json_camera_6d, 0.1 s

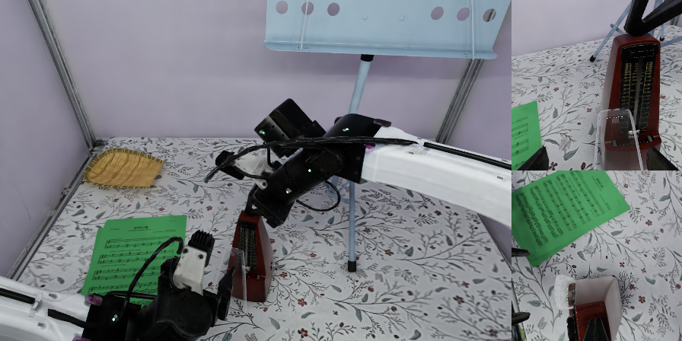R -8 73 621, -54 47 70, 39 -60 70, 0. L -81 171 605, 31 -38 87, 94 28 -21, 74. Camera 671, -1 -76 -65
{"right": {"position": [-0.008, 0.073, 0.621], "rotation": [-0.743, -0.654, -0.141, 0.391, -0.595, 0.702], "gripper": 0.000}, "left": {"position": [-0.081, 0.171, 0.605], "rotation": [0.163, -0.880, -0.446, 0.936, 0.282, -0.213], "gripper": 0.074}}

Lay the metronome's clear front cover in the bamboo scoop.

{"right": {"position": [-0.008, 0.073, 0.621], "rotation": [-0.743, -0.654, -0.141, 0.391, -0.595, 0.702], "gripper": 0.000}, "left": {"position": [-0.071, 0.187, 0.617], "rotation": [0.151, -0.909, -0.388, 0.933, 0.260, -0.248], "gripper": 0.074}}
